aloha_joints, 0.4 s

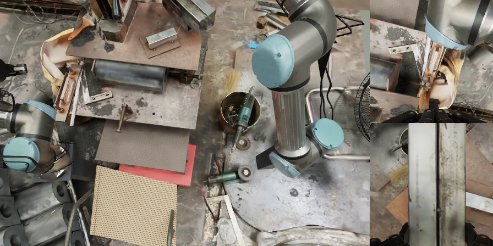R joints 121 -54 42 -77 -90 -5, 559 -61 338, -1 -1 -100, -59 81 0, 78. L joints -6 -153 118 -52 -62 -98, 253 493 353, 47 1 -88, -3 100 -1, 0. Camera -186 -29 1035, 31 -1 -95, -7 -100 -1
[-0.098, -2.673, 2.064, -0.901, -1.087, -1.713, 0.00, 2.104, -0.948, 0.734, -1.346, -1.572, -0.093, 0.89]

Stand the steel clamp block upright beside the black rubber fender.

[-0.098, -2.673, 2.064, -0.901, -1.087, -1.713, 0.00, 2.262, -1.126, 1.006, -1.448, -1.567, -0.260, 0.44]
